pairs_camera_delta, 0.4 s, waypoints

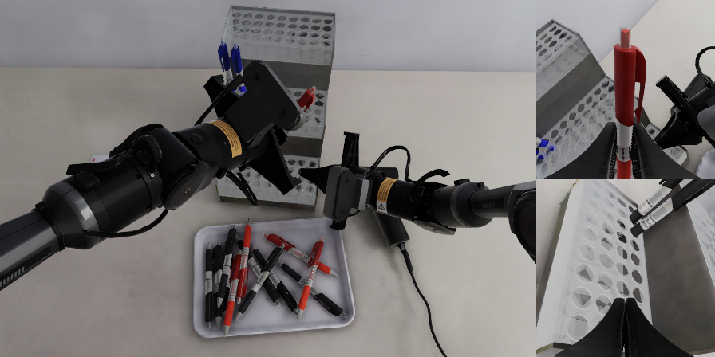R 73 -9 761, -77 -20 60, 12 -98 -17, 0. L 19 -74 568, 54 -29 79, 59 80 -10, 10. Camera 718, -2 -52 -85

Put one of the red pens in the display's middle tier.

R: position x=+0 y=+9 z=+8 rotation rx=-1.3 ry=+0.8 rz=-0.4 | L: position x=+15 y=-57 z=+28 rotation rx=+0.8 ry=+11.1 rz=-15.9 grip=-10
